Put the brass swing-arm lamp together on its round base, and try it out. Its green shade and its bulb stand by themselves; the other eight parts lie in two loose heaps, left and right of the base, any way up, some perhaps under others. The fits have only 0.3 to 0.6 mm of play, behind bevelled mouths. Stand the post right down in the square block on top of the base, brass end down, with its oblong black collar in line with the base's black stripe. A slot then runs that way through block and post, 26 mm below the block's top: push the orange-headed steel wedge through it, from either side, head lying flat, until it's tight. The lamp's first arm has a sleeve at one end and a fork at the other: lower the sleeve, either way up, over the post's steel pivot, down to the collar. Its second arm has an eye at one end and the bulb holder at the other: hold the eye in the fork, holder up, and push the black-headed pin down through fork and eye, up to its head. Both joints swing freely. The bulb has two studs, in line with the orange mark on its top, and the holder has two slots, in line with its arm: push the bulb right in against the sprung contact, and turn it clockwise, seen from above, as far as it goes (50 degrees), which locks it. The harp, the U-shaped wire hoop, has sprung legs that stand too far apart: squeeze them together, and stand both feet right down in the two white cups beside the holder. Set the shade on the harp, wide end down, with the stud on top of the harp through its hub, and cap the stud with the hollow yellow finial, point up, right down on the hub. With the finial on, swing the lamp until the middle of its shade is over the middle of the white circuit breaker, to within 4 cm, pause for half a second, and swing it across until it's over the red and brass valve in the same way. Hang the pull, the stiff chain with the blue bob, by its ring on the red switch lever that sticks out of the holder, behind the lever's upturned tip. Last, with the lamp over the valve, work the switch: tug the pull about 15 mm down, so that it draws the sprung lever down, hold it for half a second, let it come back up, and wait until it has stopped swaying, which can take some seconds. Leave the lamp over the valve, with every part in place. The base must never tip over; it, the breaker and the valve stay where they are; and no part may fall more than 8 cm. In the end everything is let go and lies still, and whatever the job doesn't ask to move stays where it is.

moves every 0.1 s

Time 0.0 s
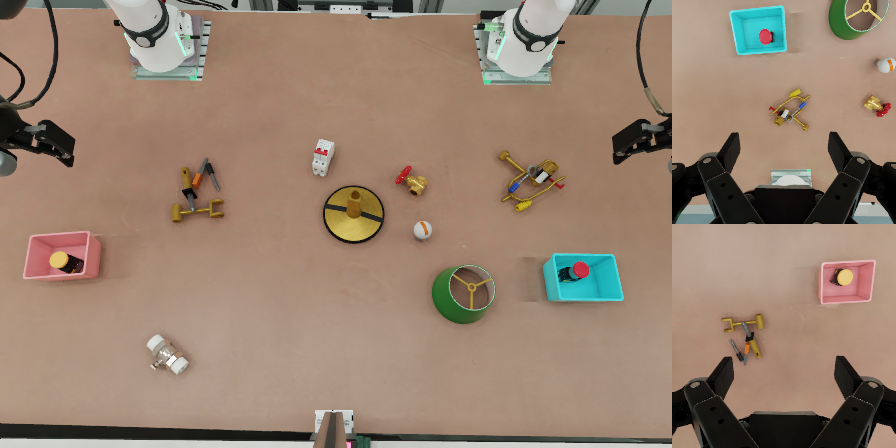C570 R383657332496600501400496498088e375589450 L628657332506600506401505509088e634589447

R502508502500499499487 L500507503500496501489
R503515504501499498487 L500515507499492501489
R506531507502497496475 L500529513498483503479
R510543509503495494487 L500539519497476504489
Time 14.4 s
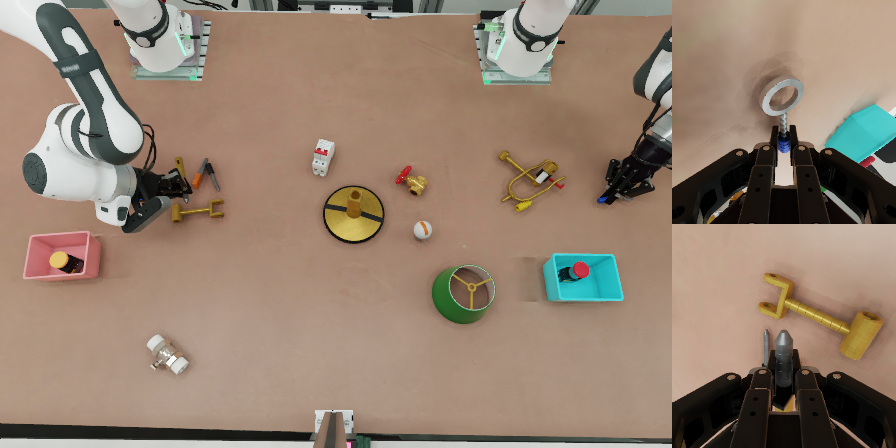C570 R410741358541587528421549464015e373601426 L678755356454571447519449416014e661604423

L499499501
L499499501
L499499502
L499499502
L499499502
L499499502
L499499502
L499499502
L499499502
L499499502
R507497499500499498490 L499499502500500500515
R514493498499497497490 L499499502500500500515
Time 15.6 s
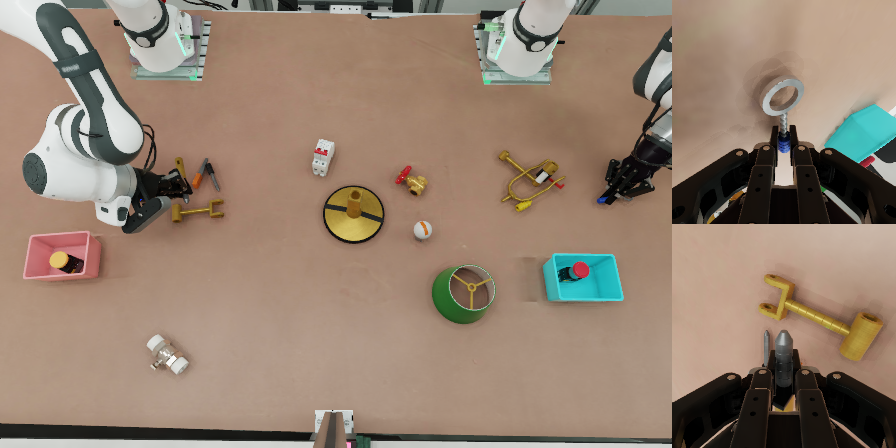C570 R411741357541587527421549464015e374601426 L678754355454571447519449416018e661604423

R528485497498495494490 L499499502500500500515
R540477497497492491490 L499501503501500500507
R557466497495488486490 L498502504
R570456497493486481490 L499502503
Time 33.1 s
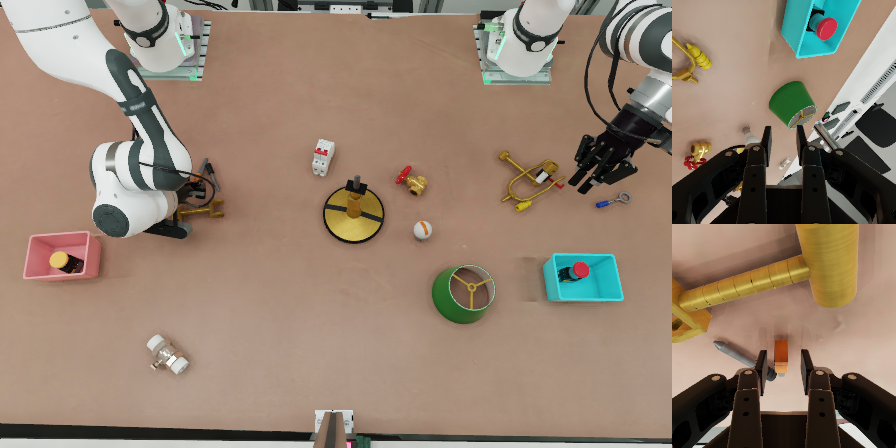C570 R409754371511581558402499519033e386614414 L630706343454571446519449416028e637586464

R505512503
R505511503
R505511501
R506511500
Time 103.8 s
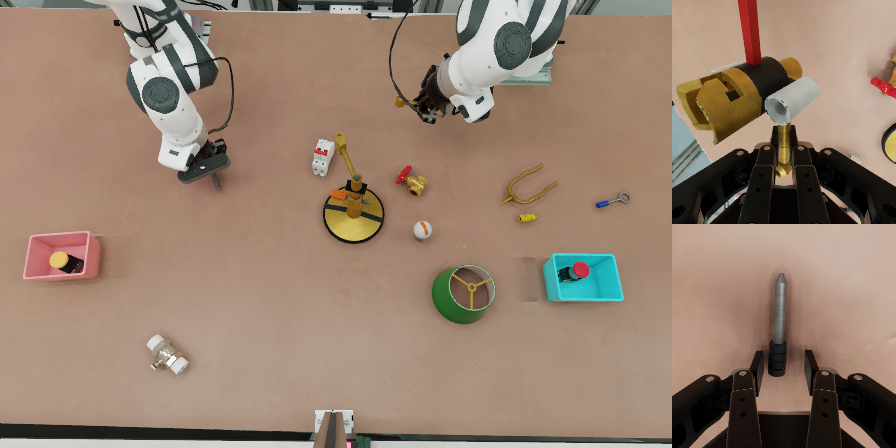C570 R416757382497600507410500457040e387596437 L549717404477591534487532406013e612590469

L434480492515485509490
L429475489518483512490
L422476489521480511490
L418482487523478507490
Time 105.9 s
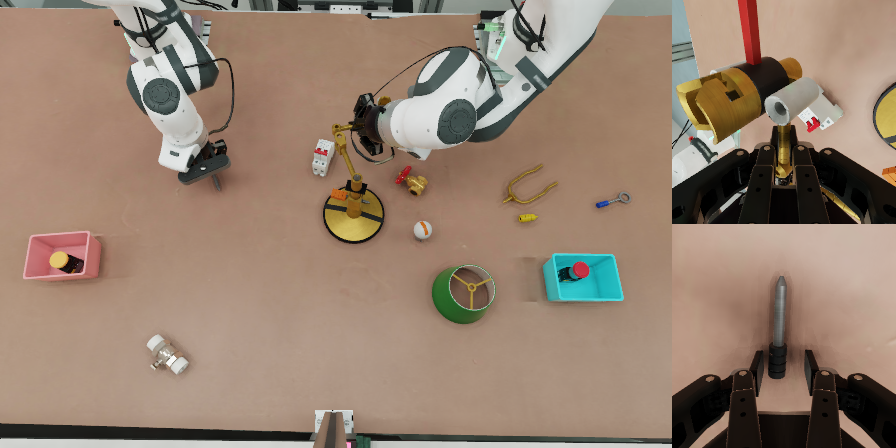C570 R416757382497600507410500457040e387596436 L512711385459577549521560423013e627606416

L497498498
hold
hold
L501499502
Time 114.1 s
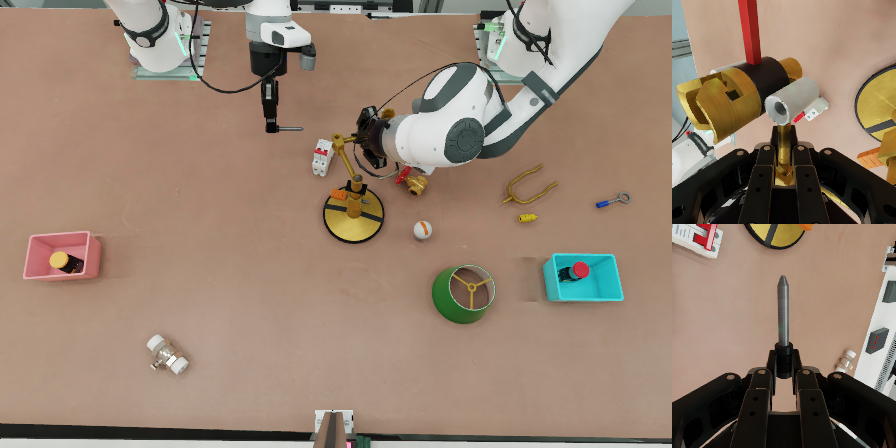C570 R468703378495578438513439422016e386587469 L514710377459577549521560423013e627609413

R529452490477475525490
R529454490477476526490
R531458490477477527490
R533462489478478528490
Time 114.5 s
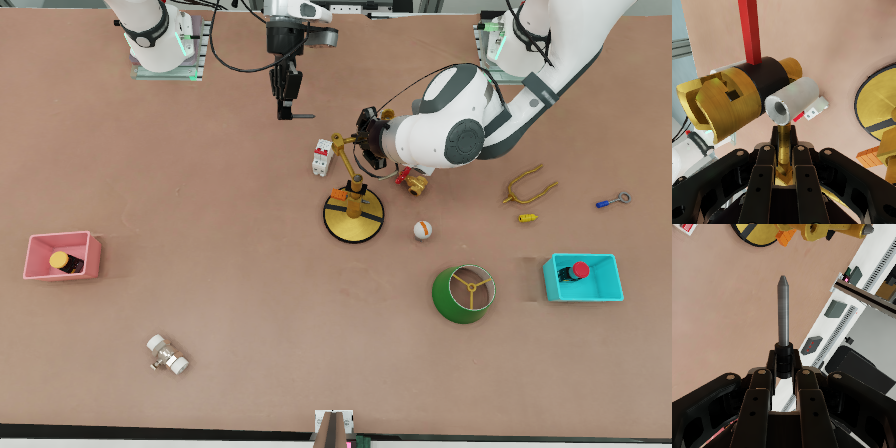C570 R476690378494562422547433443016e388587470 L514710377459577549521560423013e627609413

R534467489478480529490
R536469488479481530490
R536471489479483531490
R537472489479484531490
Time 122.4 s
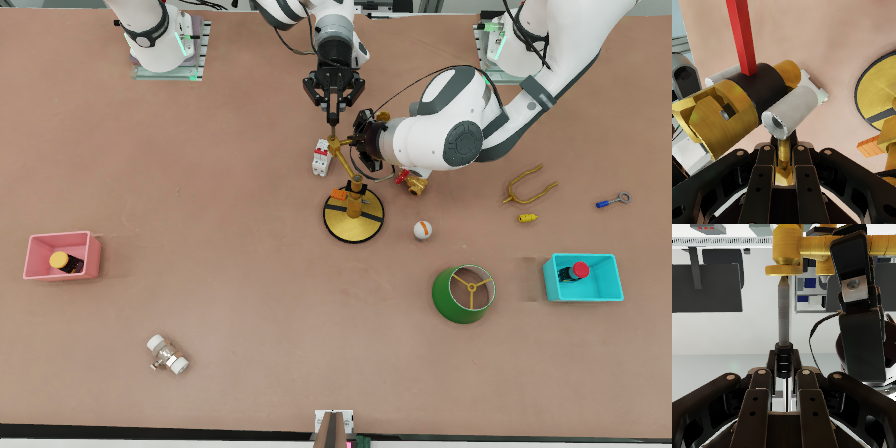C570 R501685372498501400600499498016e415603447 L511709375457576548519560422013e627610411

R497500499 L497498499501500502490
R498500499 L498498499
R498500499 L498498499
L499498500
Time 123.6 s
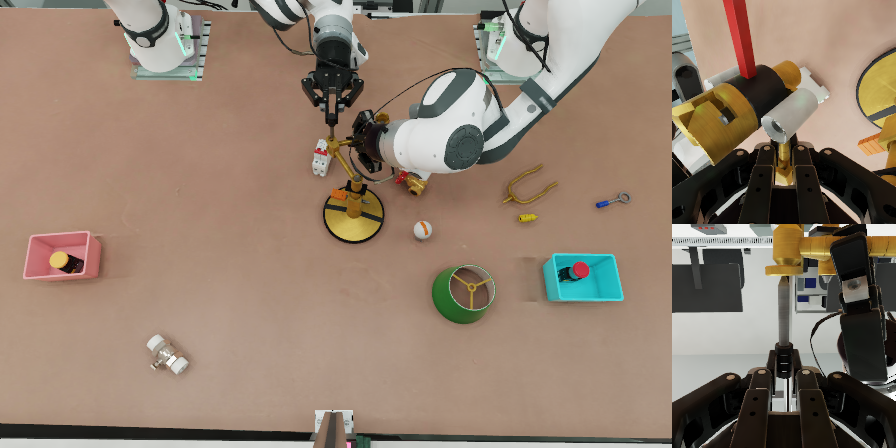C570 R500685371498501400600499498016e415602447 L511709374456575549518561423013e627611411

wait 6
R499501500 L498499500
R497501499 L497499499
R497501499 L497499499
R498501500 L497499499
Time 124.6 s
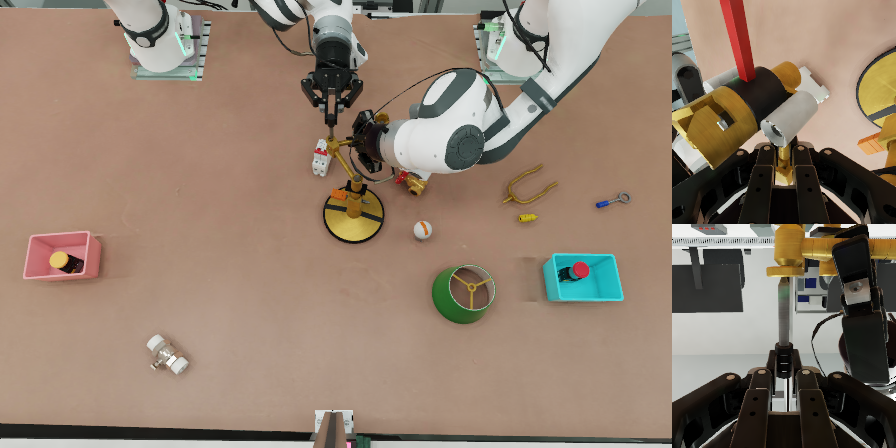C570 R500685371497501400600499497016e415602447 L511709374455575549518561423013e627611411

L497499499
L497499499
R499502500 L497499499
R499503500 L497499499
R500505500 L497499499
R500506500501500500490 L498500500
R501507500 L498500500
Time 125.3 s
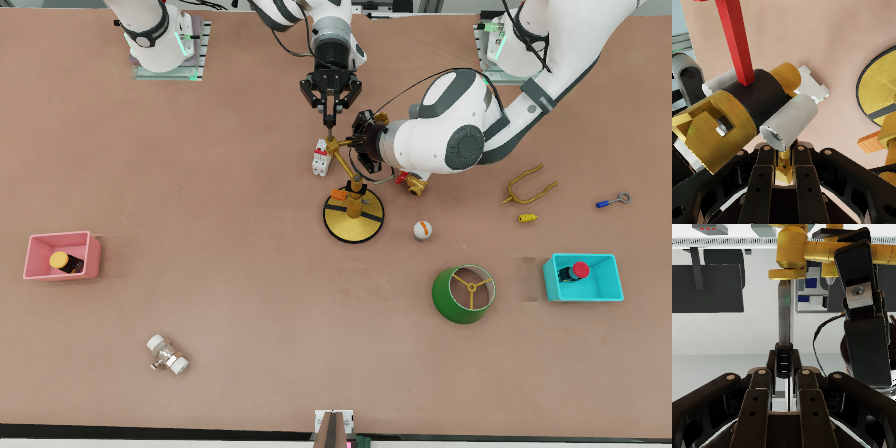C570 R499686371497501400600499497016e415602447 L510708374455575549518561423013e627611411

R502508500
R502511500503500500490
R503514500503500500490
R503515501504500500490
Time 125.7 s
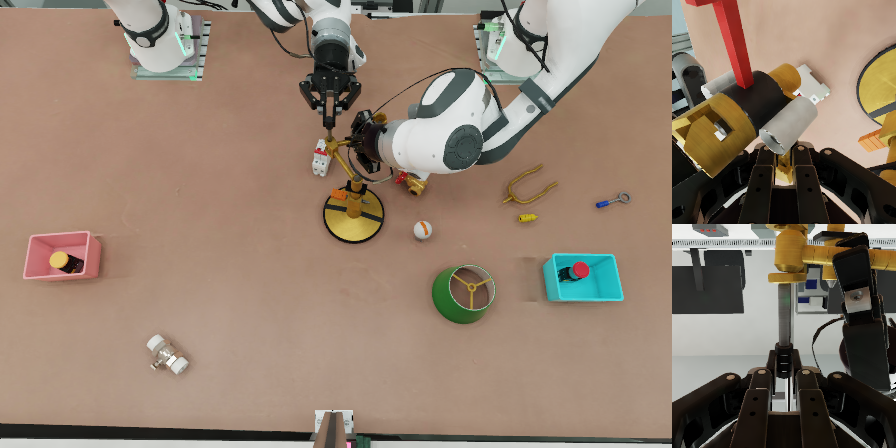C570 R499686370497502400600499497016e415602447 L510708374455575549518561423013e626611411

R503517501503500500490
R503519502
R503520502
R503522502
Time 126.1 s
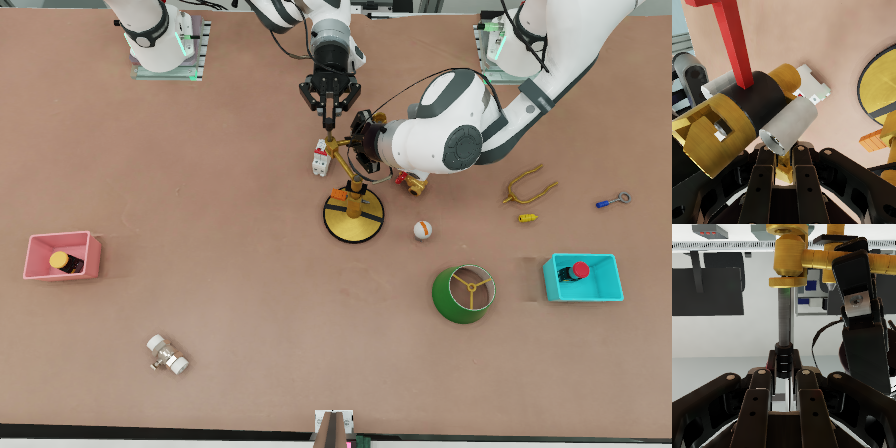C570 R499687370497502400600499497016e415602446 L510708374455575549518561423013e626611411

R503525502
R504527502
R504529502
R504530502
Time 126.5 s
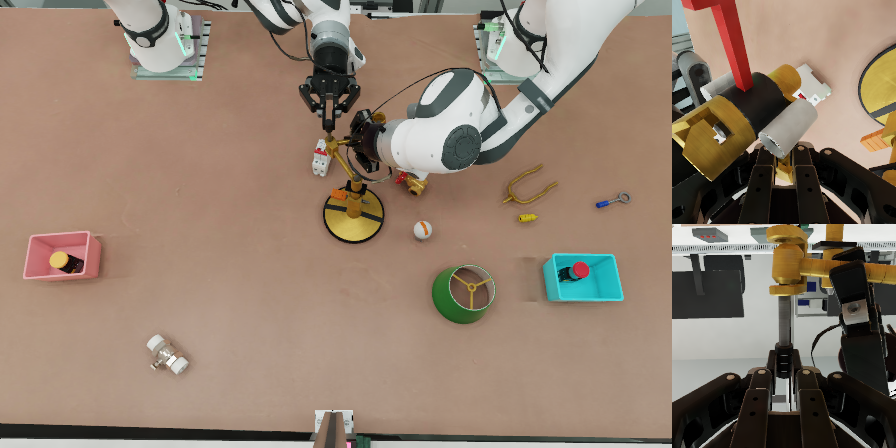C570 R499689370498503400600498498016e415603446 L509708374455575549517561423013e626611411

R504529502 L503501499
R504529501 L503501499
R504531501 L503501499
R504531501 L503501499
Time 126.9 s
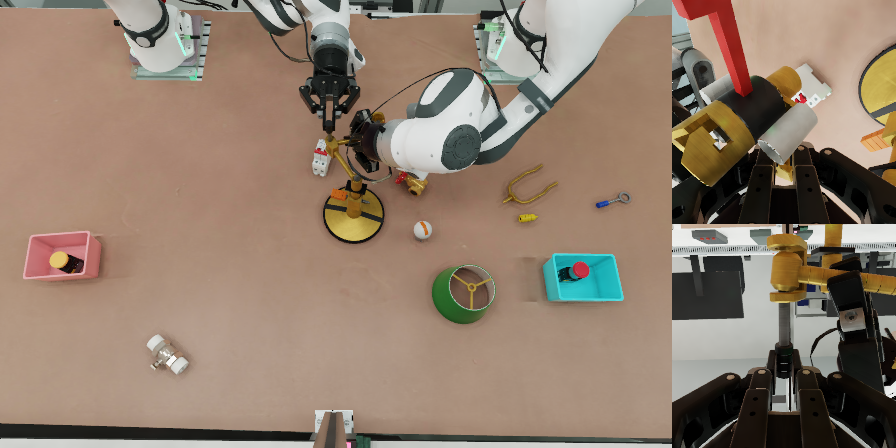C570 R499690370498503400600498498016e416603446 L509708374455575549518561423013e626611411

R504534500 L503501499
R504537500 L503501499
R504537500502500502490 L503501499
R504540500503500502490 L503501499
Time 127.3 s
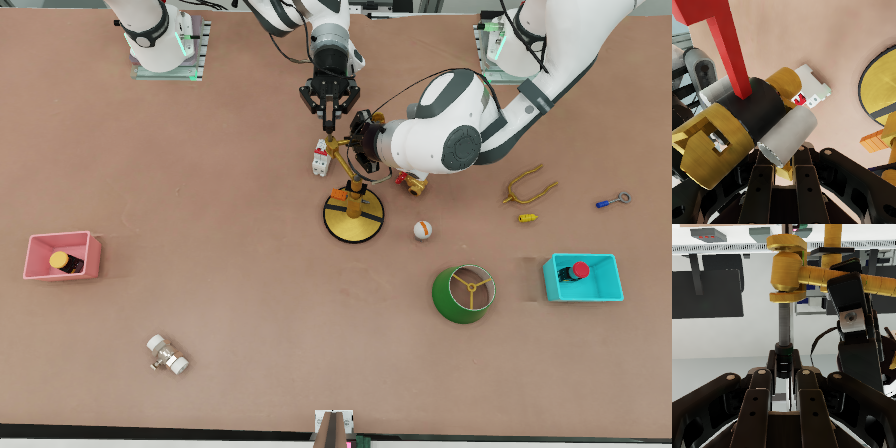C570 R499690371498502400600497498016e417604446 L509708374455575549518561423013e626611410

R503542500503501503490 L502501499
R503544501504501503490 L502500500
R503546501504501503490 L502500500
R502549501505501503490 L502500500
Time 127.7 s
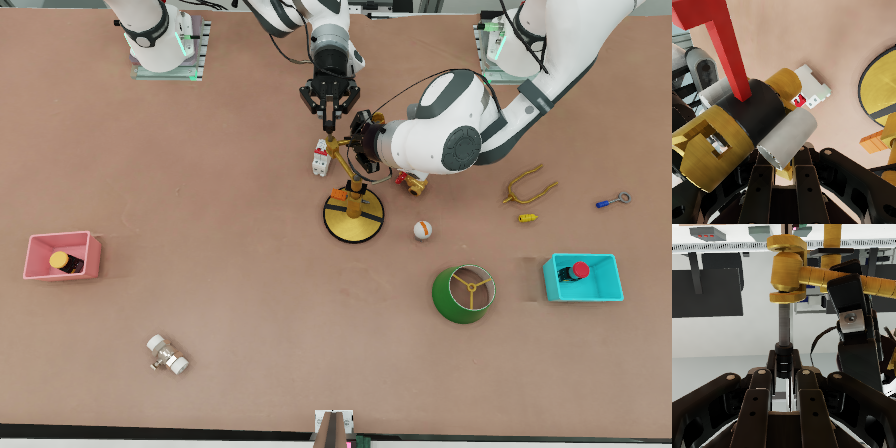C570 R499691371498501400600497498016e417604446 L510709374455575549518561423013e626611410

R500500500500500500490 L500500500
hold
hold
R500502501 L500502501
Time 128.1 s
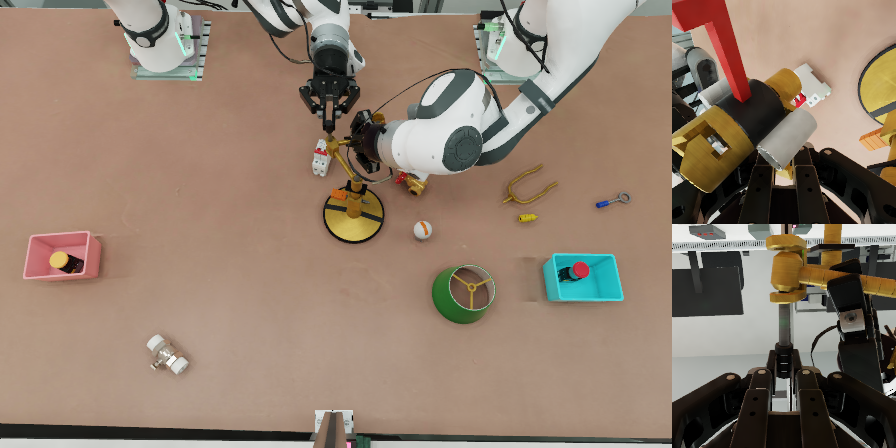C570 R499690371498500400600497498016e417604446 L510708374455575549518561423013e626611410

R500504502 L500504502
R500504502 L500504502
R500511502502500501490 L500504504500500501490
R500519503503500502490 L499504506
R499525503505500503490 L499504505
R499531502506500503490 L499503504
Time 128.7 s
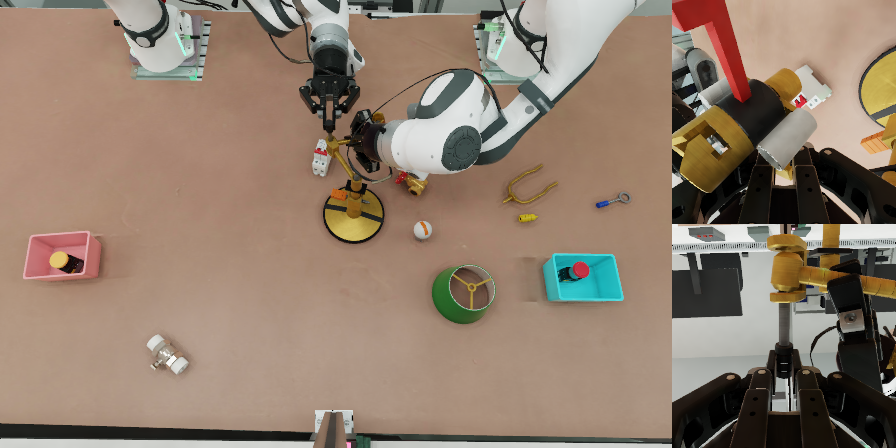C570 R499691371499501400600497499016e417604446 L510709374455575549518561423013e626611410

R498537502507501504490 L499501503
R498543502508501504490 L499501502
R499542504506501505490 L497501500498500503490
R501542507504501507490 L495500498497500505490
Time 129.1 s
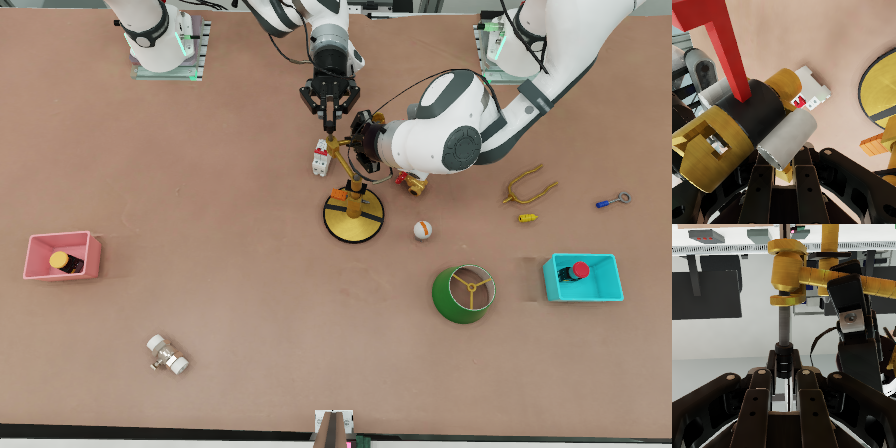C570 R499691371499502400600498499016e417604446 L510709374455575549518561423013e626611410

R498540507504497505490 L498499498496500503490
R496541507504492503490 L501498498497500500490
R495541505506490501490 L503497500499500498490
R492541502508489499490 L504496502501500497490
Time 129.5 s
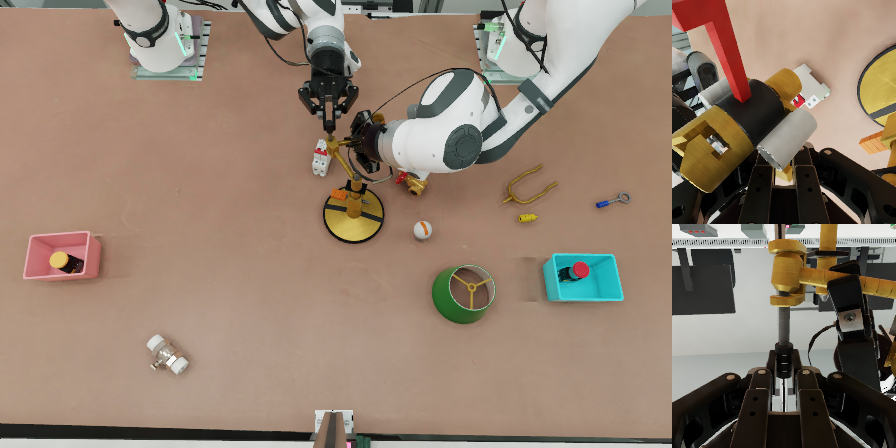C570 R499692372504499400600498504016e416604446 L510709374455575548518561422013e627611410

R493541498512492501490 L503496504503500498490
R495541496514496502490 L502496507504500498490
R498540496513502505490 L500497507504501501490
R500540497511507507490 L497498507504501503490
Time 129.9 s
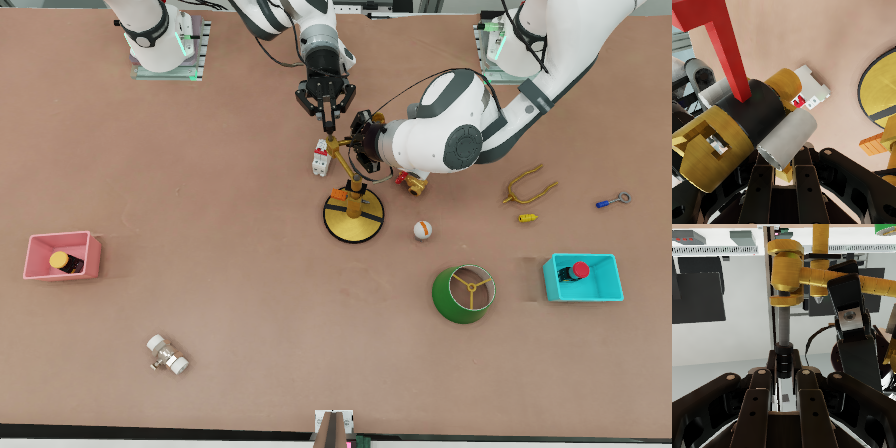C570 R499692371509503400600497509016e413601447 L510709374455575549519561423013e627611410

R501540500508513508490 L495499505502501504490
R503540502506518508490 L494499503501501506490
R502540505504519507490 L495499500499501505490
R500540508502519505490 L496499498498501504490
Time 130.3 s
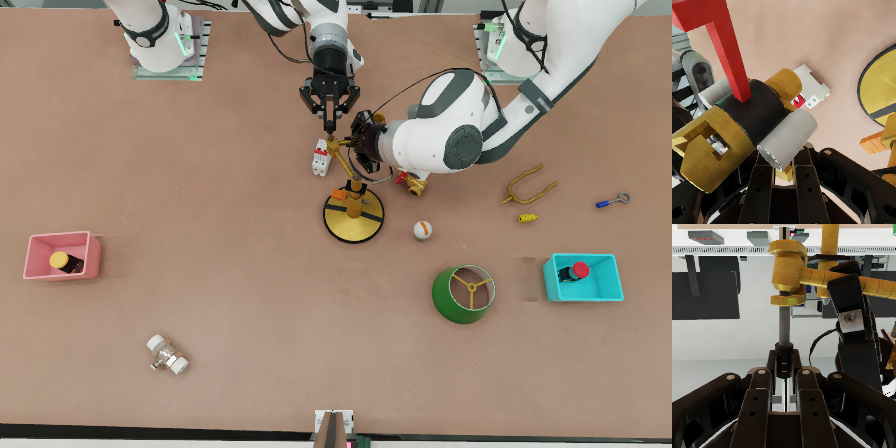C570 R499692372498502400600499498016e417604446 L510709374455575548517560422013e627611410

R497540507502516502490 L498498498498500501490
R494540506504512500490 L500497498498499499490
R493540503507506499490 L502496500500499497490
R491541500510502498490 L504496502501499496490
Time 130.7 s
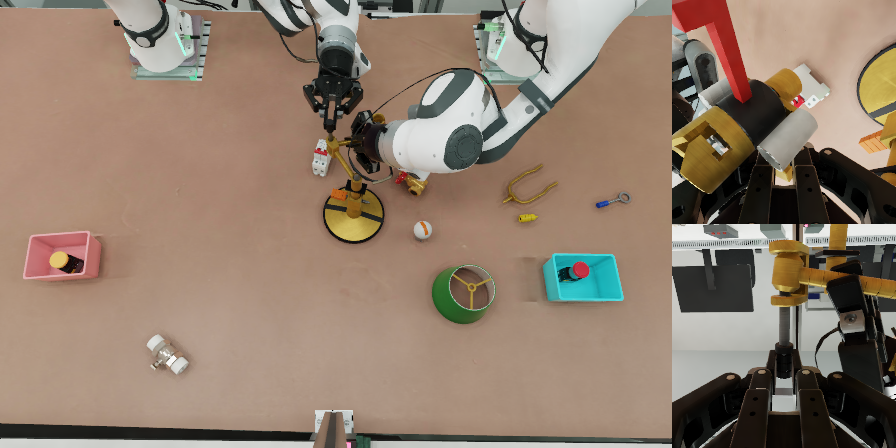C570 R499692372491499400600498491016e421607445 L510709374455575548517560422013e627611410

R494540499510497500490 L501497502502500498490
R498540499511492503490 L499497502501500501490
R498540499510493503490 L499497502
R498540499509494504490 L499498502
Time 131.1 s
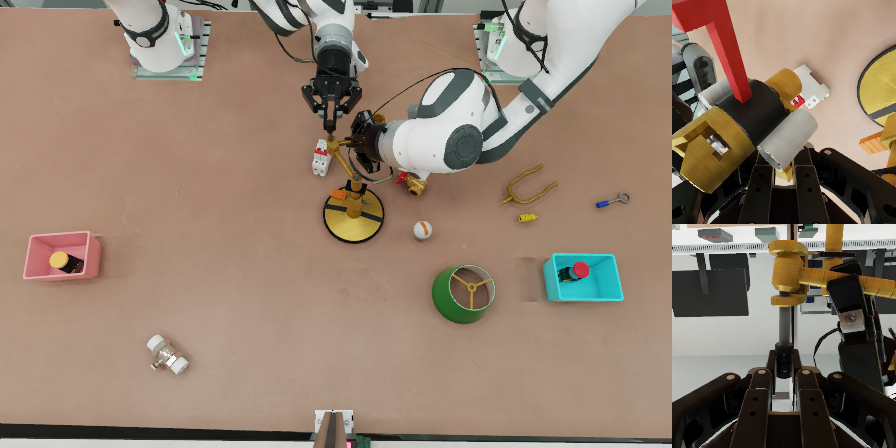C570 R499692372495501400600498495016e419606445 L510709374455575548518561422013e627611410

R497540500508496503490 L499498502
R497540500507498503490 L499498502
R497540500507498503490 L499498502
R497540500507498503490 L499498502
R497540500507498503490 L499497502
R497540500507498503490 L499498502
R497543502508498503490 L499501503501500500490
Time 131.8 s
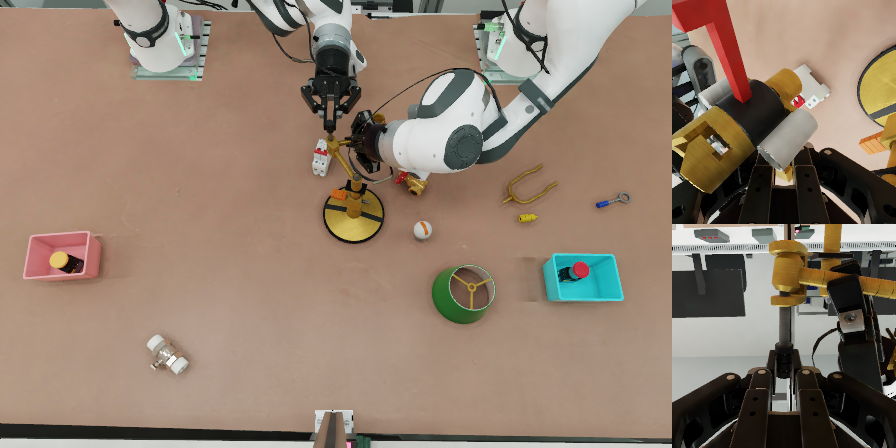C570 R499692372497502400600498497016e418605445 L510709374454575548517561423013e627611410

R498546503508499503490 L499504504500500500490
R499546505506499504490 L498504502498500501490
R501546507505499505490 L496505500496500502490
R498546507504494503490 L499504500496500500490
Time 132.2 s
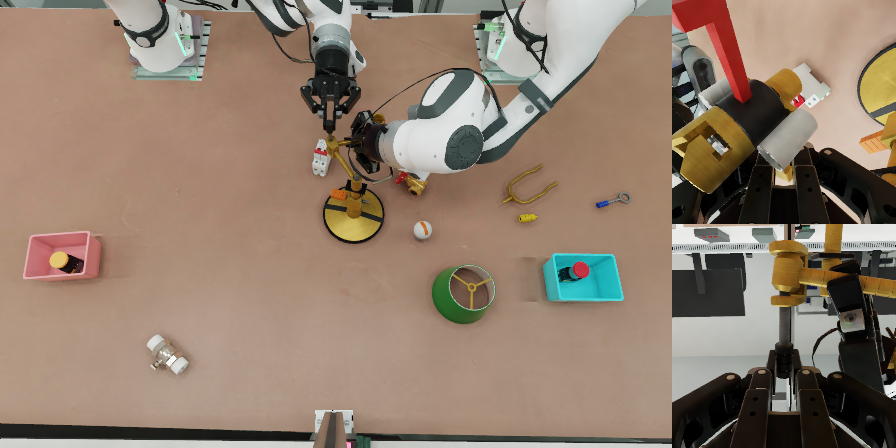C570 R499692372497501400600499497016e418605446 L509710374454575548516560422013e627611411

R496546508504490501490 L502503500497500497490
R494546505506488500490 L504502502499499495490
R492546502510488499490 L505502504501499494490
R493546498513492501490 L503502507503499495490
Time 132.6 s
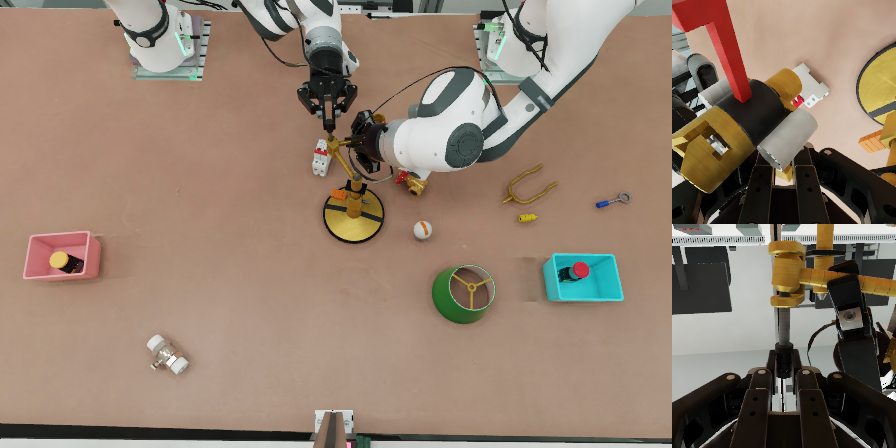C570 R499692372506498400600497506016e416603446 L510710374454575547517560422013e627611411

R495546496515496503490 L502502509505500496490
R498546496514502505490 L500503509505500499490
R500545497512507507490 L497503509504500501490
R501545500509513508490 L495504506502500502490
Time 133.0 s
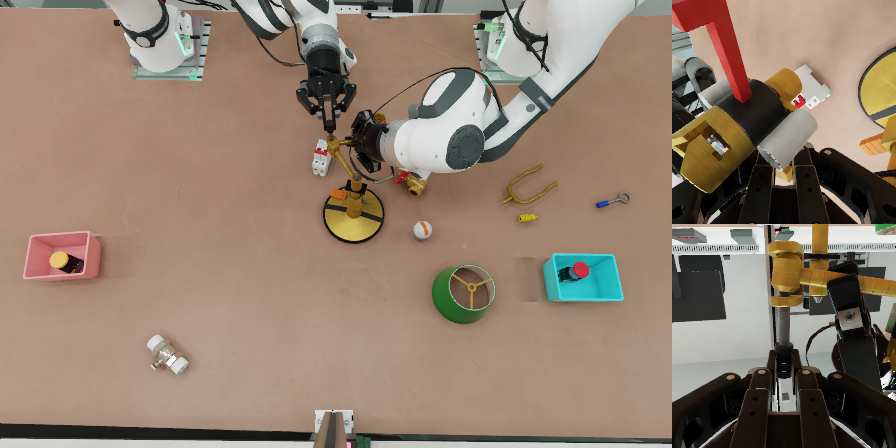C570 R499692372508502400600497508016e414602447 L510710375454574548518561423013e627611411

R502545502508517508490 L493505504500501503490
R501545505505519507490 L494505501498501502490
R500545508503519505490 L496504499496500501490
R498546508503516502490 L498503499497500498490
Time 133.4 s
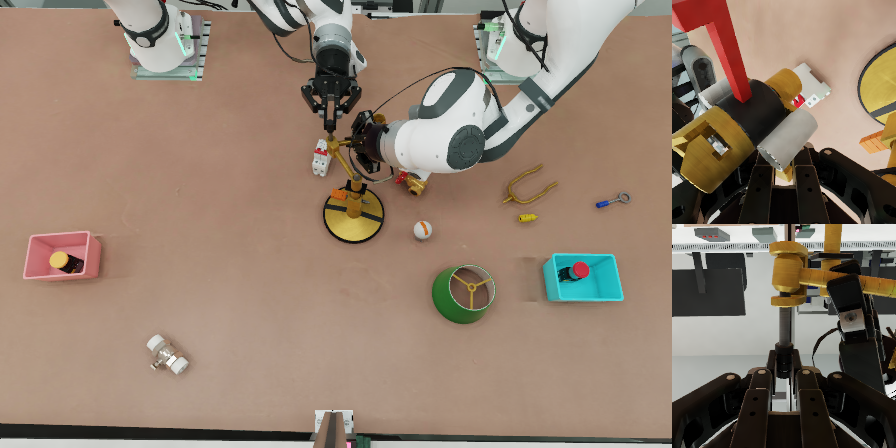C570 R499692372495500400600498495016e419606446 L510710374453574548516560422013e627611411

R495546507505512500490 L501502499497499496490
R494546504508506499490 L503502502499499495490
R492546501511501498490 L504501504500499493490
R495546501511497501490 L501502504501499495490
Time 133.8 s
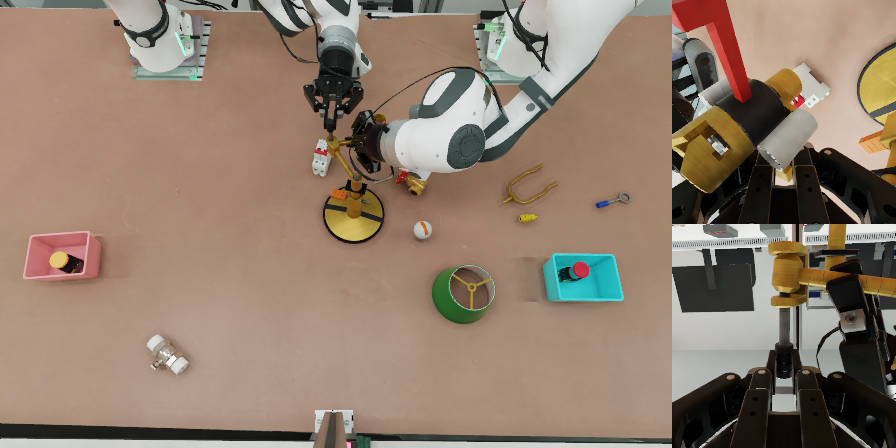C570 R499692372491498400600497491016e421608445 L510710374453575548517560422013e627610411

R497546500512492504490 L499503503501500498490
R497546500511493504490 L499503503
R497545500510494504490 L499503503
R497545501509496504490 L499503503
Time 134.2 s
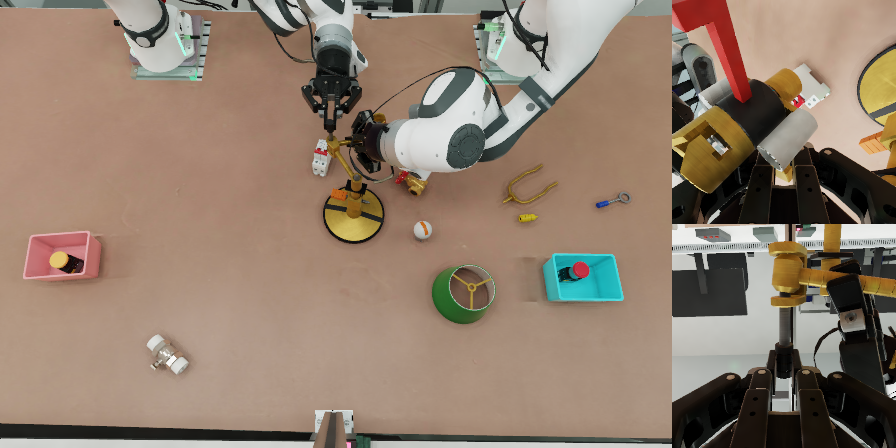C570 R499692372496501400600497496016e419606446 L510710374454575548517560422013e627610411

R497545501509497504490 L499503503
R497545501509498504490 L499503503
R497545501509498504490 L499503503
R497545501509498504490 L499503503
R497545501508498504490 L499503503
R498538501507498503490 L499503503
R498532501506499503490 L499503503
R499525501505499502490 L499503503
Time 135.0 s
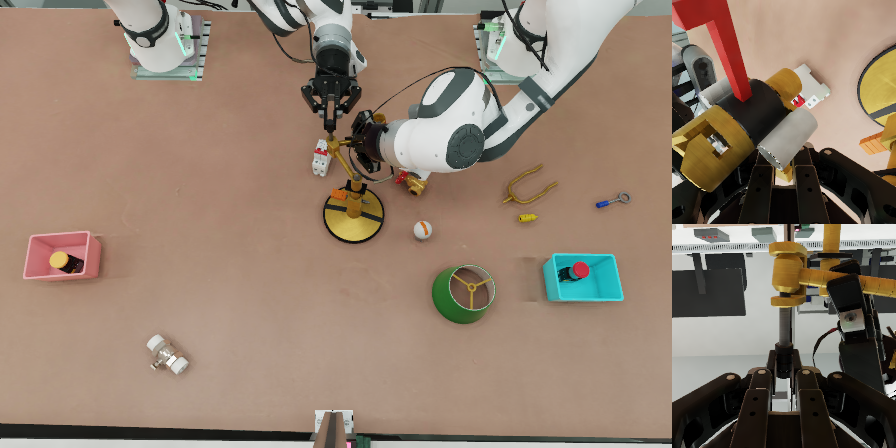C570 R499692372497501400600497497016e419605446 L510710374454575548517561422013e627610411

R499518501503499502490 L499503503
R500511501502500501490 L499503503
R500505501501500501490 L499503503
R500501501 L499503503
R500497502 L499503503
R500493502 L499503503
R500489502 L499503502
R500485501 L498503502
R499481502 L498503502
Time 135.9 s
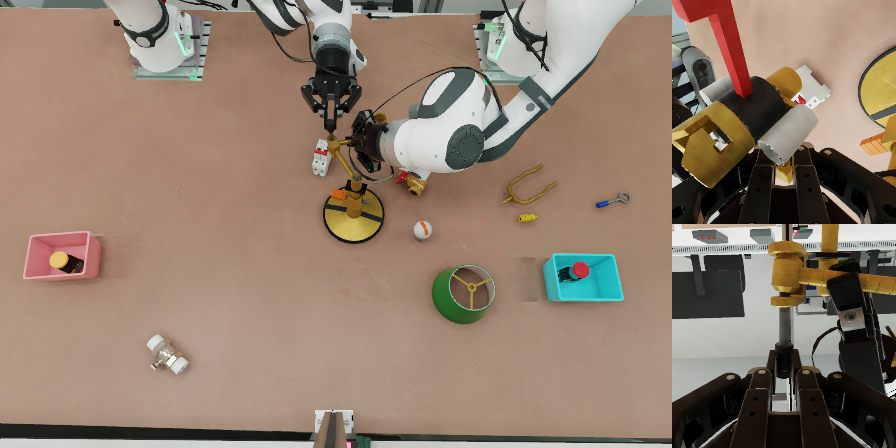C570 R500691372497502400600497497016e418604446 L510709375454574549517561423013e626610411

R499478502 L498503502
R499475502 L498504501
R500478502 L499504500
R500481502 L500504499
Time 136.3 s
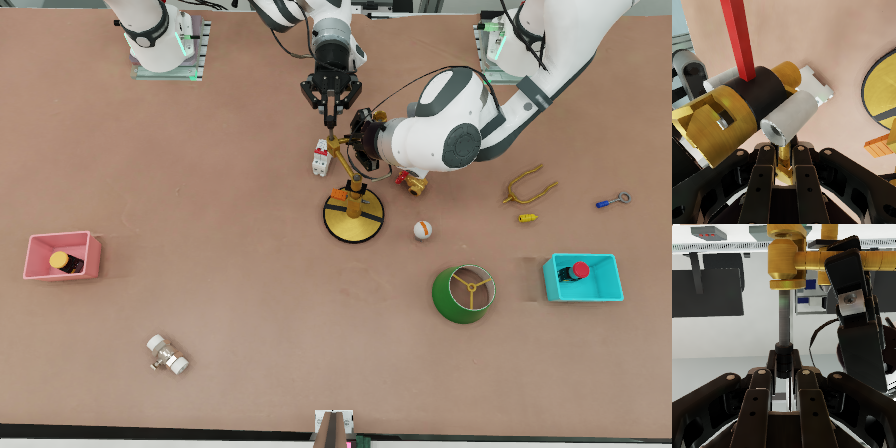C570 R500687372498502400600497498016e416603448 L509710376455574549517561423013e626610411

R499487502 L501503497
R498493501 L502503495
R497496500 L504503493
R497497500 L503503493
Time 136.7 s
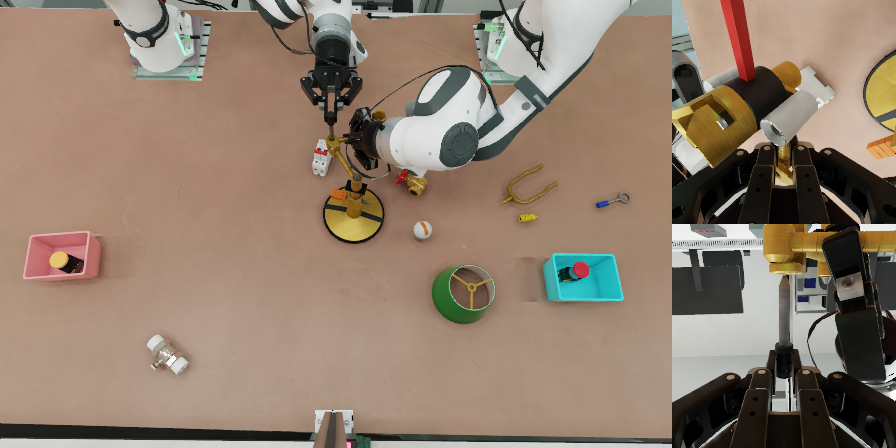C570 R500685373498501400600498498016e415602449 L509710376455575549517561423013e625610411

R498497500 L503502494
R500498500 L502501496
R500498499 L501501498
R501500499
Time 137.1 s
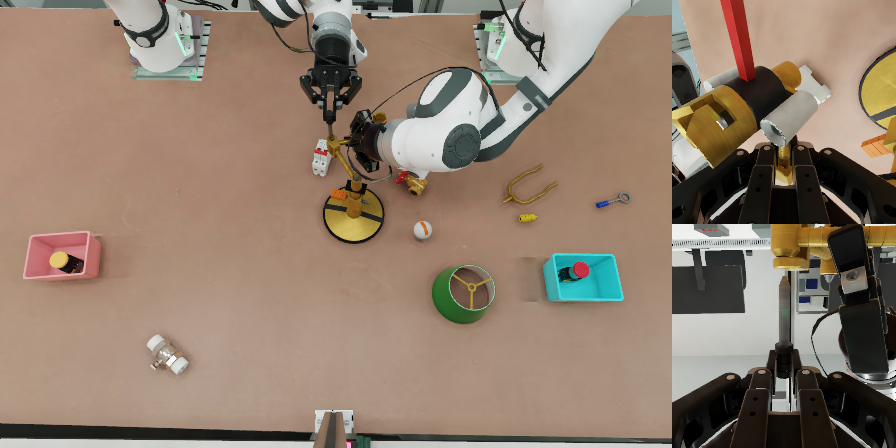C570 R499685373497502400600499497016e415601449 L509710375455575548518561423013e626610411

hold
hold
hold
R502501497502500500490 L501502502
R504501494505501501490 L501503503
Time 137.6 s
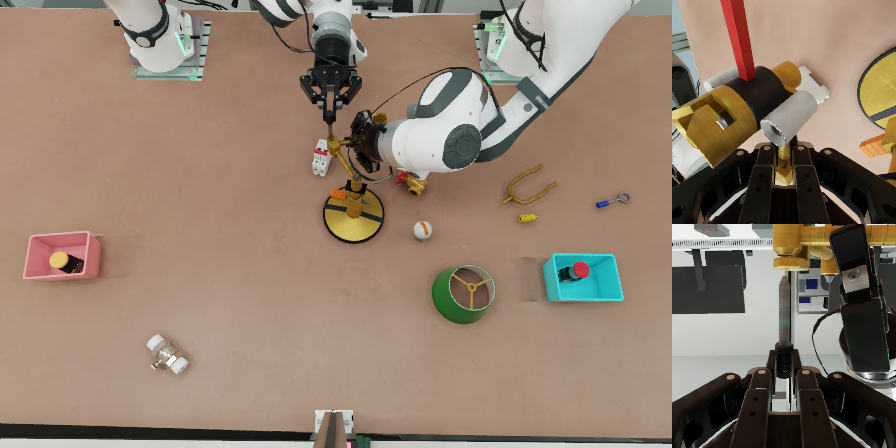C570 R499685373497502400600499497016e415601449 L510711375455575548518561422013e626610411

R504501494505501501490 L501502503
R504499495503501500490 L501502503
R504498497 L501501503
R503500499 L501501503
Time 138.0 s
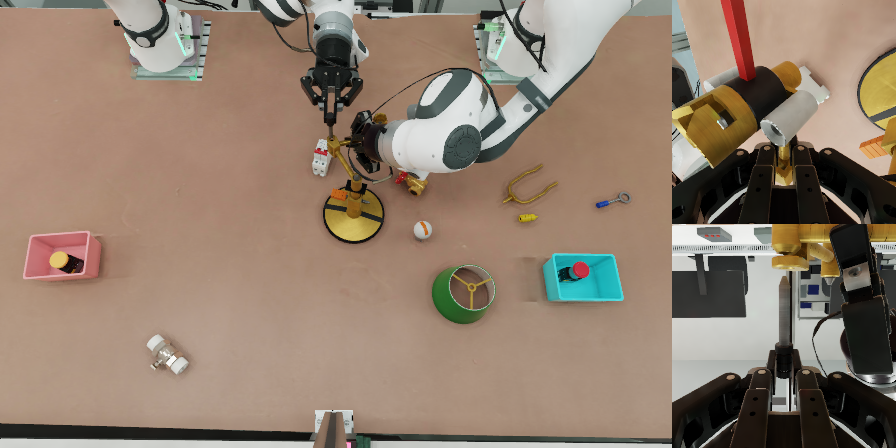C570 R500685371496505400600499496016e414601449 L510711375455575548518561423013e626611411

R503501499 L501501503
R503501499 L501501502
R503501499 L501501502
R502501499
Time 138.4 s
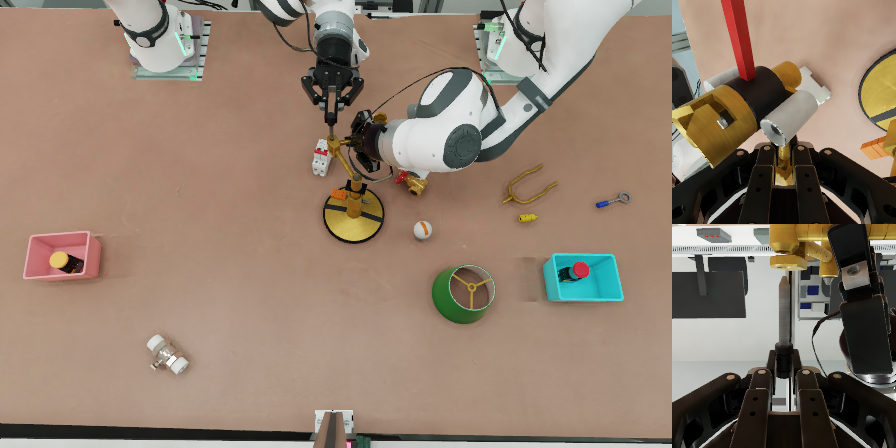C570 R500685372496505400600499496016e414601449 L510711375454575548518561423013e626611411

R501502499
R501502499
R500502500
R501502500
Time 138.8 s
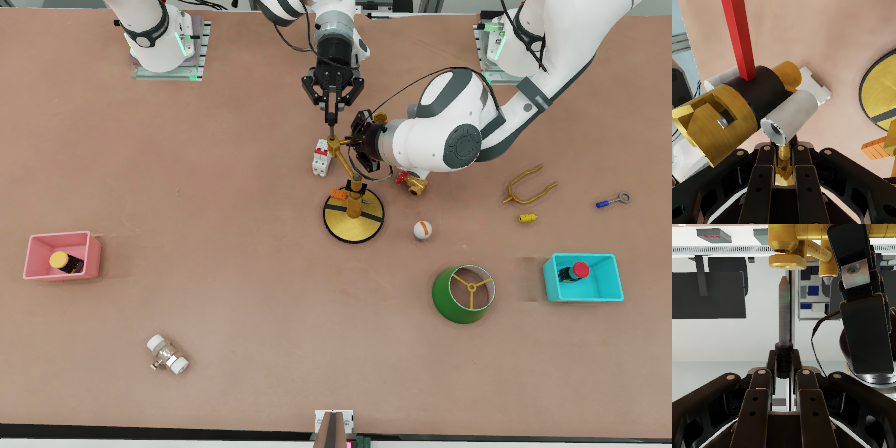C570 R500685371496506400600499496016e414601449 L510711376455575548517561422013e626611411

R501502500
R501502500
R501502500
R500502500
R500502500
R500502500
R500502500
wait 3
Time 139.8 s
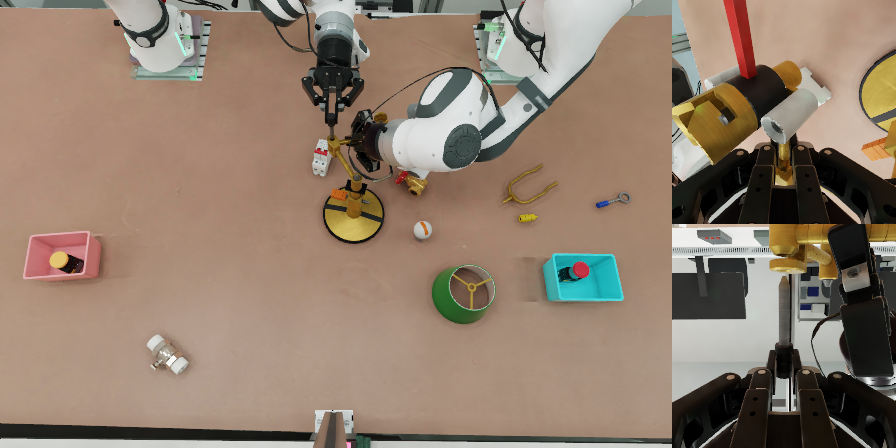C570 R500685371496506400600499496016e414601449 L510711376455575548517561422013e626611411

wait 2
R501501499500499500490
R501503499
R501505499
R501506499501499500490
R502506499
R502506499
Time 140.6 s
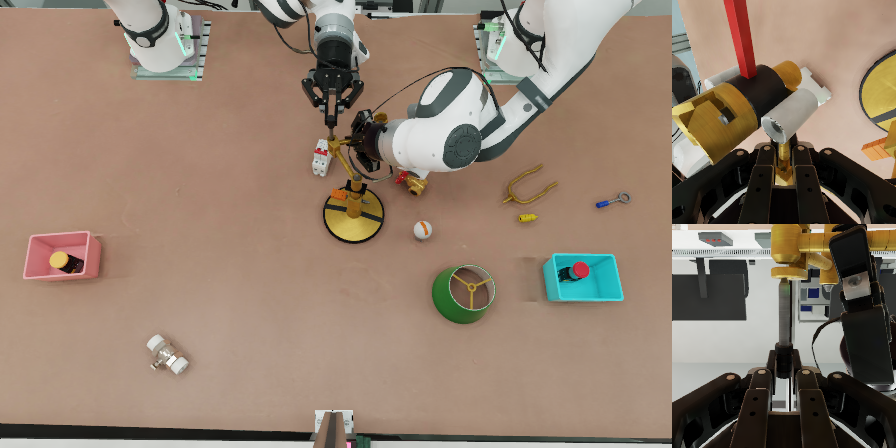C570 R500687371496507400600500496016e415602448 L510711376455575548517561422013e626611411

R502507499502498500490
R503509498
R502509498
R502509498
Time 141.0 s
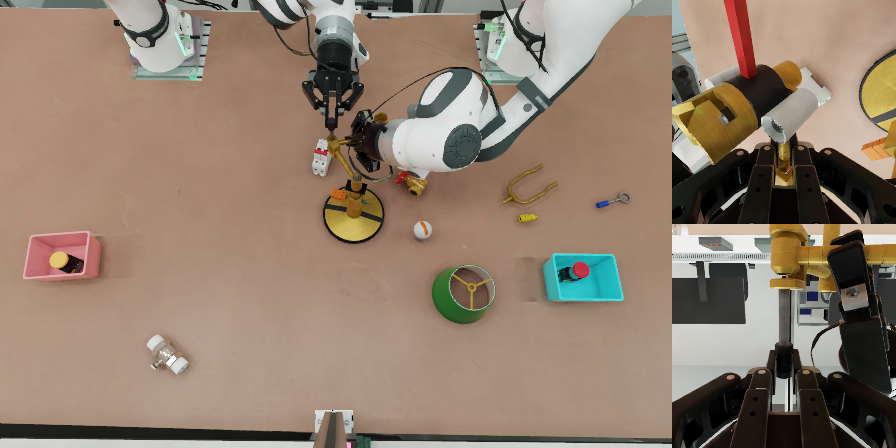C570 R500689371496508400600500496016e415602447 L510711376455575548517561422013e626611411

R502510498
R502510498
R502511499
R502511499
